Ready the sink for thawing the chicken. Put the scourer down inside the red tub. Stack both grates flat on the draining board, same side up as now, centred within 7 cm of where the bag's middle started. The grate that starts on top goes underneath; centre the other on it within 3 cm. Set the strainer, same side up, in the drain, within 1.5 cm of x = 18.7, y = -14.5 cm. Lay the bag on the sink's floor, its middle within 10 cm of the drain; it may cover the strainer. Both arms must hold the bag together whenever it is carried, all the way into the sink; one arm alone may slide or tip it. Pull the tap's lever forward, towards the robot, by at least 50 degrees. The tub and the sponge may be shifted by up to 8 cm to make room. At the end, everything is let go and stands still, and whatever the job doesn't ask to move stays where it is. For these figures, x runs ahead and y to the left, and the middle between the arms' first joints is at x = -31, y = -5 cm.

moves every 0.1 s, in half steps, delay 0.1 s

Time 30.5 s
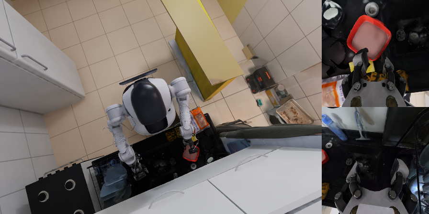C579 R466834174543553427414499448091e402840278 L559867226513579440403499478035e549838339

L452498474500524500500
L456500475500520500500
L441504470498526499500
L439502469498526499500
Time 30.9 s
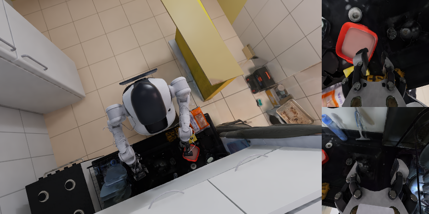C579 R466834174543553427414499448091e402840278 L549867221502579438400500496035e550838335

L440508472500522500500
L434512470500518500500
L429516468500518500500
L454510479498512499500
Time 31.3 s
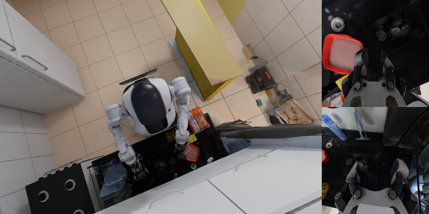C579 R466834174543553427414499448091e402840278 L536870215494579439400499509035e549838330

L456514480498508499500
L445522476500508500500e490498475
L429526472500508500500e484498469
L458514481
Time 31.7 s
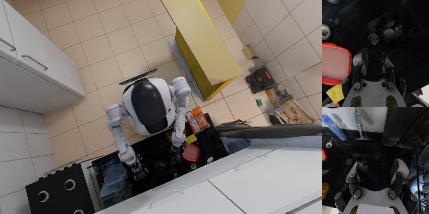C579 R466834174543553427414499448091e402840278 L527874211491579439401499513035e546837326

L456518482
L449526475
L430534475
L457520484
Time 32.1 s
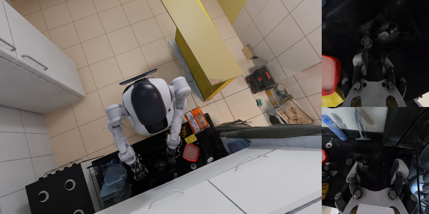C579 R466834174543553427414499448091e402840278 L517879207491579439401499513035e542837322

L459522485
L451528476
L438534478
L459522483
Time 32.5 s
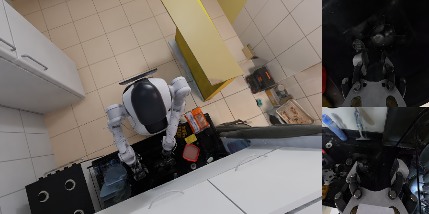C579 R466834174543553427414499448091e402840278 L508885203491579439401499514035e537837318

L474524489
L481526489
L481528493
L483522494
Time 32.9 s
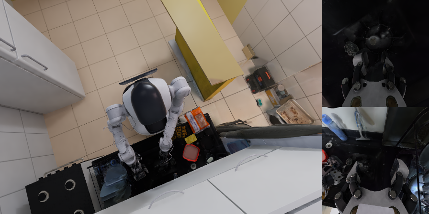C579 R466834174543553427414499448091e402840278 L504890201491579439401499514035e534836315

L487516495
L489512496e508496490
L491510495e510496489
L494510494
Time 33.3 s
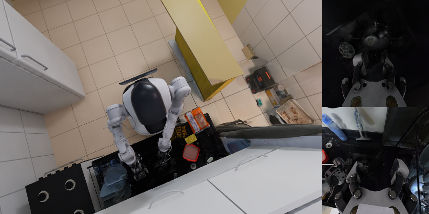C579 R466834174543553427414499448091e402840278 L502893201491579439401499514035e533835314

L493512495
L491510497
L491506497
L495500496
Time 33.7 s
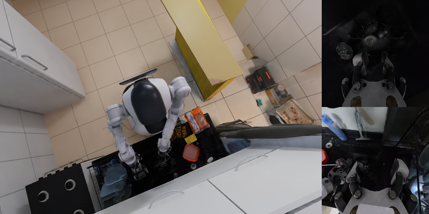C579 R466834174543553427414499448091e402840278 L501896200491579439401499514035e533835312

L497498497
L497496497
L497498497
L497498497
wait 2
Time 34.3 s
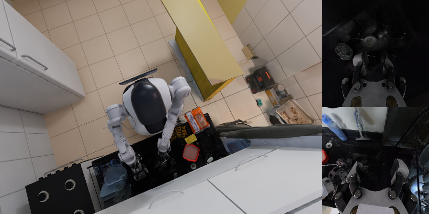C579 R466834174543553427414499448091e402840278 L501895200491579439401500514035e533835312

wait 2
L497514501
L496528501
L495532502
L497524503
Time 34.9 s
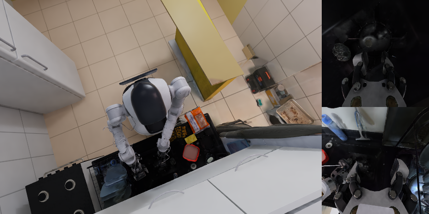C579 R466834174543553427414499448091e402840278 L500900200491579439401500514035e532835312

L497518501
L499516502
L500514500e512498491
L500514500e513498492
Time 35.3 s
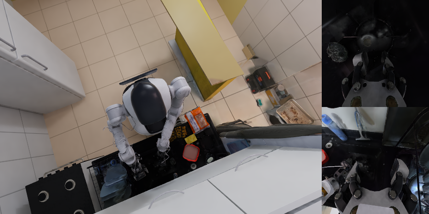C579 R466834174543553427414499448091e402840278 L499903200490579439401498514035e532834311

L506516500
L506516502
L504508501
hold
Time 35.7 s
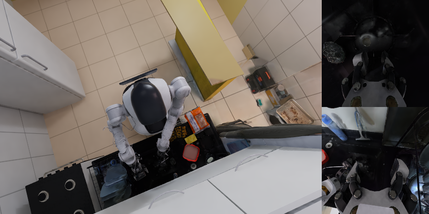C579 R466834174543553427414499448091e402840278 L500905200491579439401500514035e533834310

hold
hold
L500500500500500500464
L500500500500500500464
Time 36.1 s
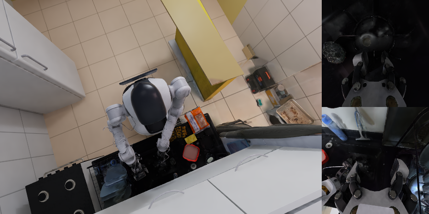C579 R466834174543553427414499448091e402840278 L500905200491579439401500514023e533834310

L500500500500500500477
hold
hold
hold
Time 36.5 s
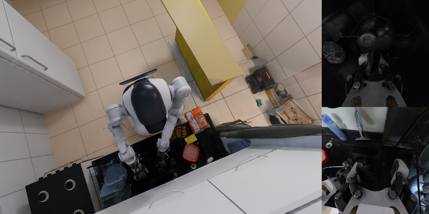C579 R466834174543553427414499448091e402840278 L500905200491579439401500514003e533834310

L500484500
L500466500
L501440498
L501422498
L499448496
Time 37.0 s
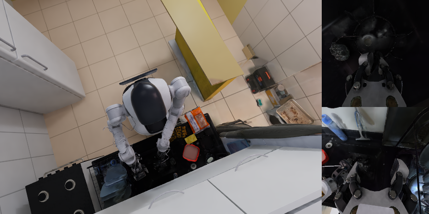C579 R466834174543553427414499448091e402840278 L500895201491580440401499514003e534834311

L499480496
hold
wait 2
L513472505
L523444508
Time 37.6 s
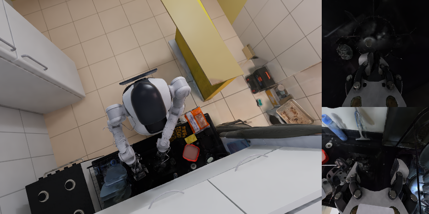C579 R466834174543553427414499448091e402840278 L501891201491579440401500514003e536835312

L528428506
L520450503
L525452503
L531442509
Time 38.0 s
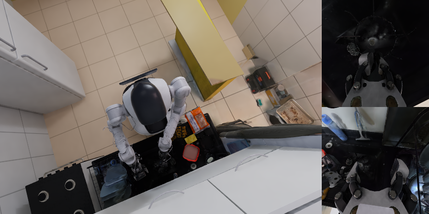C579 R466834174543553427414499448091e402840278 L504881203491579440401500515003e540835313

L536428507
L525450501
R521518506504500501500 L538460505
R544538514507498505500e508500490 L553462517
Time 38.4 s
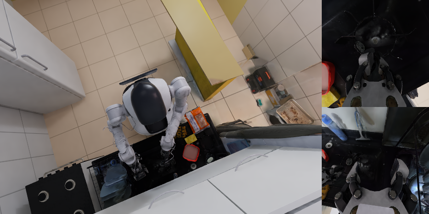C579 R467835174543553427414498449091e403840278 L509870205490579440401500516003e544835315

R560548517511496506500e513502488 L567456522497494501497
R539530510505496504500 L542472513
R539528510506498502500 L546486514
R546538513507498505500 L559494526500496500497
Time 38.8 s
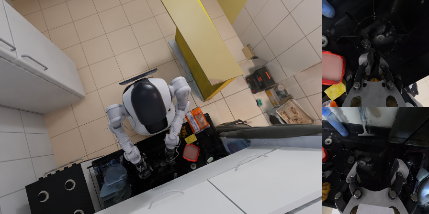C579 R475843177542558430415498448091e406840276 L518865209490579439401499514003e549836320

R559546519509496505500 L578496530500494500497
R538528512506498502500 L550496520
R538530512506498502500 L553498519
R547538511507498505500 L561496526500496500497
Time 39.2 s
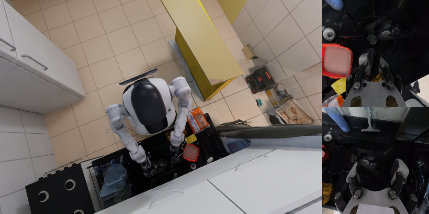C579 R484850179541562433416498446091e410841275 L528865214491579439401499513003e555836326

R560546517509496505500 L578498530500492500497
R539528510505498504500 L551496518
R538530512507498505500 L553498519e537490528
R548538513509498505500 L561496524498496499497e543486535
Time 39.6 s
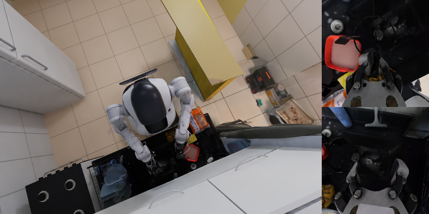C579 R493857182540567437416498445091e416842274 L538865220491579439401498511003e560835332

R560544517509496503500 L581498529499494497497
R539528510506498502500 L551496518
R537528509505498504500 L555496520
R549536511507498505500 L561494526498496499497
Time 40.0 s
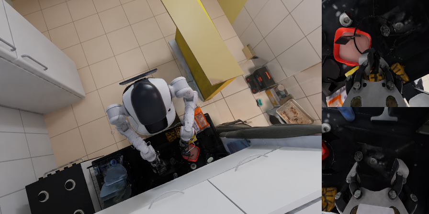C579 R501864184538571441417498444091e422842273 L549865225493579439401498510003e566832339

R560544517509496505500 L580496531499492497497
R539528510 L551496518
R539528510505498504500 L553496519
R546536513507498505500 L561494526e528478535
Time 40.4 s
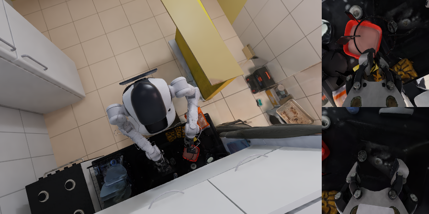C579 R510872187537575445418498443091e429841271 L559865230494579439400499508003e570829346

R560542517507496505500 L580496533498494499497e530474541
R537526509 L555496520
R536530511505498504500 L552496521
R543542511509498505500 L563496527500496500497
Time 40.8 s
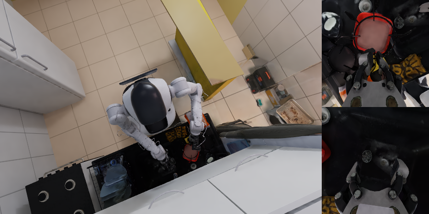C579 R518879189536578449419498441091e436840270 L570865235494579438400498507003e574826352

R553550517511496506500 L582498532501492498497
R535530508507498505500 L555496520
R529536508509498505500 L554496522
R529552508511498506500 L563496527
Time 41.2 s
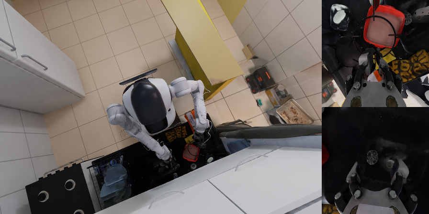C579 R526888192533582454420499440091e443838268 L580865240496579439400498505003e577822357

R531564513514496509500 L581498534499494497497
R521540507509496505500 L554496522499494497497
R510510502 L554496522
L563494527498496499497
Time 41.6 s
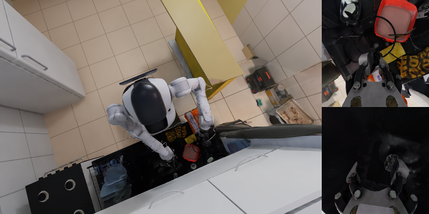C579 R530896193531586460421499438091e448835266 L591865245497579438400499504003e579819362

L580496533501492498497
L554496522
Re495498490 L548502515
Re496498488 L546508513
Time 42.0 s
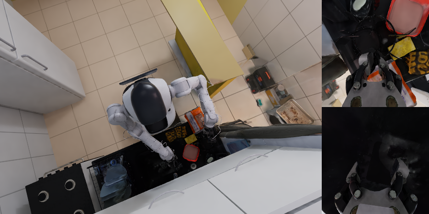C579 R531896194532586461421501438091e448835266 L601865250498579439400499502003e580816364

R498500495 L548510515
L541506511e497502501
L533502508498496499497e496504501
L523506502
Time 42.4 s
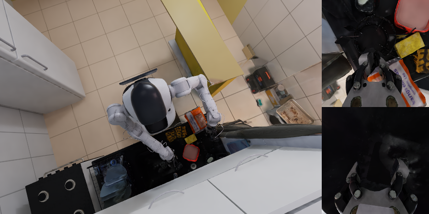C579 R530896193531586460422500438091e447835265 L608869253499580439400499501003e580816365

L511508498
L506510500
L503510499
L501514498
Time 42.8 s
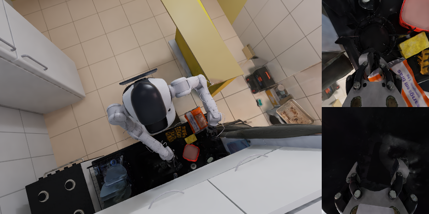C579 R530896193531586460422500438091e447835265 L610870253500579439400500499003e580817364

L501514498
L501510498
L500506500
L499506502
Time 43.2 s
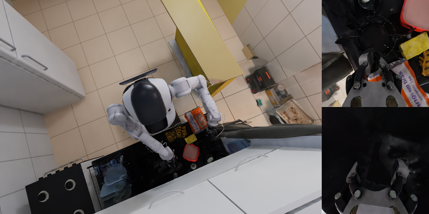C579 R530896193531586460422500438091e446835265 L610871252500578438400500500003e579817364

L499506504
L499506504
L499506502
L499506502
L499506504
L499506504
L499506504
L499506504
L499506504
L499506504
L499506504
R472500490 L499506504
R444500478 L499506504
R449502482 L499506504
R457502484 L499506504
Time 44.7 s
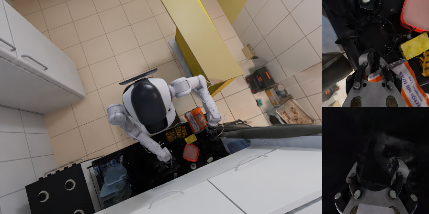C579 R523896190531586460421499438091e442836264 L610871252500578438400500499003e579817364

R457500484 L499506504
R450500480 L499506504
R471500492 L499506504
R479500494 L499506504
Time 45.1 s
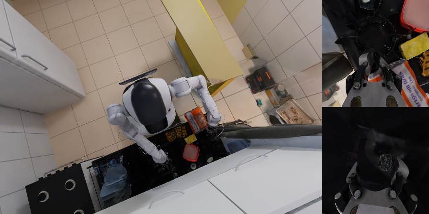C579 R515896187531586460421499438091e437838264 L610871252500578438400500499003e579817364

R479500494 L499506504
R474502490 L499506504
R479502494 L499506504
R482500496 L499506504
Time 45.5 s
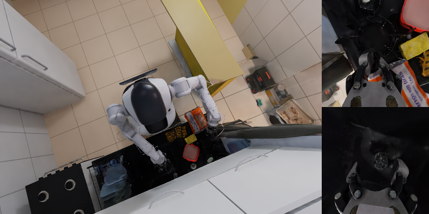C579 R511896185531586460422500438091e434838264 L610871252500578438400500499003e579817364

R484500496 L499506504
R485500495 L499506504
R484500496 L499506504
R488500498 L499506504
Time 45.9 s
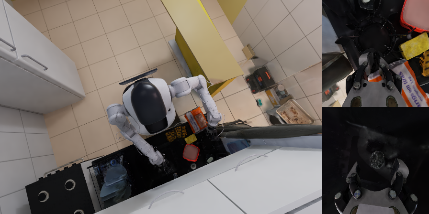C579 R508896184531586460422500438091e432838264 L610871252500578438400500499003e579817364

R494502500 L499506504
L499506504
L499506504
L499506504
L499506504
L499506504
L499506504
L499506504
L499506504
L499506504
L499506504
L499506504
L499506504
R503524503 L499496504502500501533
R507550505 L499486504502500501533
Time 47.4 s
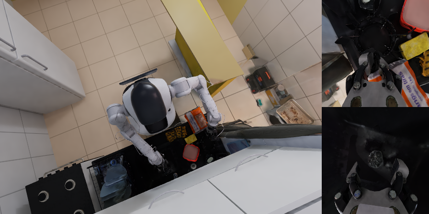C579 R508897184532586459421500438091e432838264 L610872252500579439400500499010e580817364

R504562508 L501456498497500501525
R502552507 L506436496496502499507
R501534504 L510442495
R501516503 L501458485494508498500
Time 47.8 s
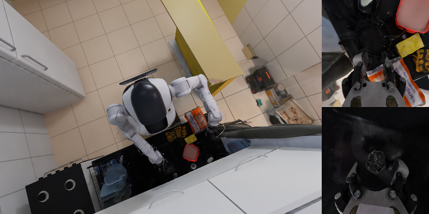C579 R508907185531586460421500438091e433839265 L609864252499579439400499501035e581815364

R504504501 L496468477492514499500
R504500499 L496470475492514499500
R504500499 L497482484494510500500
R504498499 L497486486494510500500
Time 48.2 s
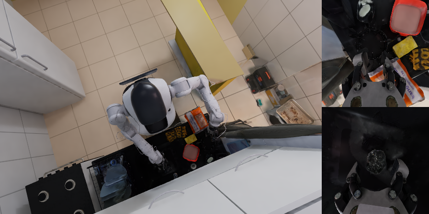C579 R508908185531586460421500438091e433839265 L607860249493576436401499510035e583814363

L494488487496510501500
L495488485496508501500
L497488486496508501500
L495490485494510500500
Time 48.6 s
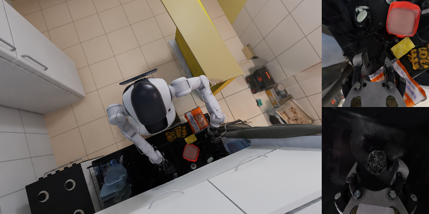C579 R508908185531586460421500438091e433838264 L606859247488575434401499517035e584814361

L495488485494510500500
L499492491
L502492494
L501494496
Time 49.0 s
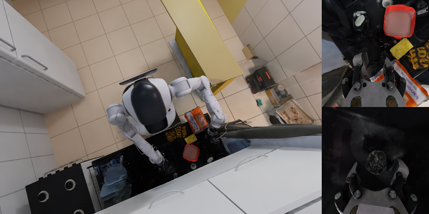C579 R508908185531586460422500438091e433838264 L605858245485573433402499521035e585814360

L501494498
L501494498
L503494499
L503496499
L503496499
L501496498
hold
R500500500500500500460
R500500500500500500460
R500500500500500500460
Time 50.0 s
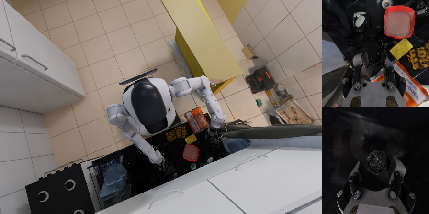C579 R508908185531586460422500438060e433838264 L605858245485573433402499521035e585814360

R500500500500500500460
R500500500500500500460
R500500500500500500460
R500500500500500500460
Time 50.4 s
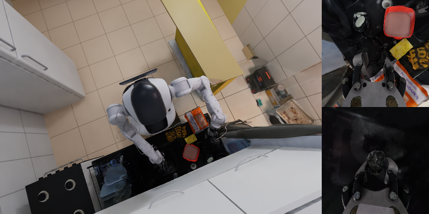C579 R508908185531586460422500438042e433838264 L605857245485573433402499521035e585814360

R500500500500500500460
R500484500
R500466500
R499440497
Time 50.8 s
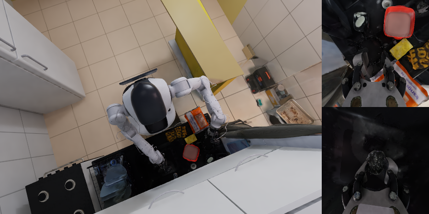C579 R509904185531586460422500438042e433838264 L605857245485573433402499521035e585814360

R496428499
R497452497
R498484495
R494502498
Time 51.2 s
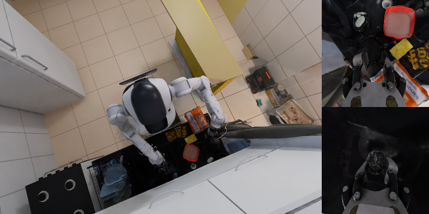C579 R509895185532586460422500438042e432838264 L605857245485573433402499521035e585814360

R496502499
R496502499
R496502499
R496500499
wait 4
R522462510500494500490
R543424522498486499490
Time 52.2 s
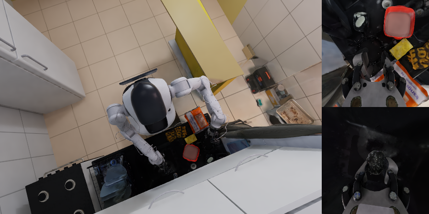C579 R509894186530587462422500437042e433838263 L605857245485573433402499521035e585814360

R564396523495482496490
R567398526496480494490
R576410530496480494490
R583422534497480497490
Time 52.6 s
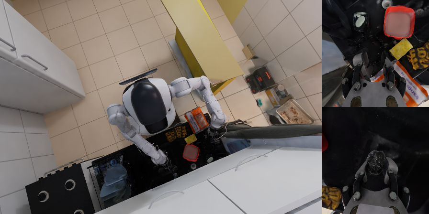C579 R521875191537585464431500428042e437836261 L605857245485573433402499521035e585814360

R582448538497484497490
R575468534497488497490
R571484534499488497490
R544488520499492497490
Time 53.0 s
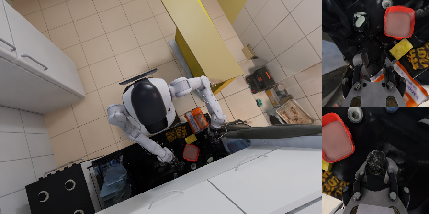C579 R536868198542584467438500422042e445833259 L605857245485573433402499521035e585814360

R544492520498492499490e519488490
R558496527498492499490e527482489
R573492535498490499490
R547494523500492500490
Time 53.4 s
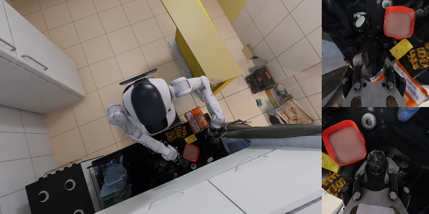C579 R546867203544584468442500419042e450831258 L605857245485573433402499521035e585814360

R545496523499492497490
R558496527499492497490
R571494538499488497490
R545492523498492499490e522478487
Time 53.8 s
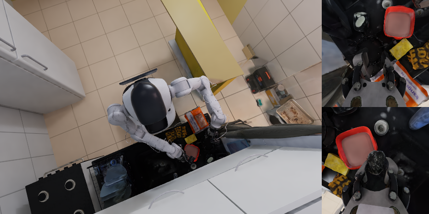C579 R557866208547583470446500416042e456827258 L605857245485573433402499521035e585814360

R543502522500494500490e521478484
R556508522498492499490
R563508531498490499490
R544526525498494499490
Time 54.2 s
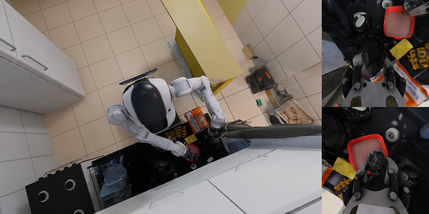C579 R567867212549583472450500413042e462823257 L605857245485573433402499521035e585814360

R525540513
R513546511e508490495
R511534510e505490491
R506524500
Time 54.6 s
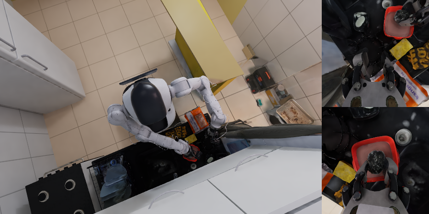C579 R571875215549583472451500413042e465821258 L605857245485573433402499521035e585814360

R504522501
R504518506
R506516506
R504516506
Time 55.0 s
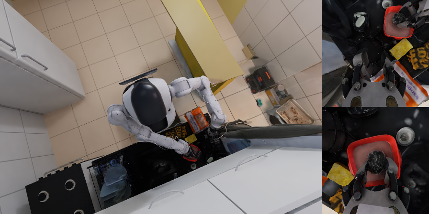C579 R571879214549583471451499413042e466820258 L605857245485573433402499521035e585814360

R504516508e502492490
R505516508e500492489
R501510496
hold
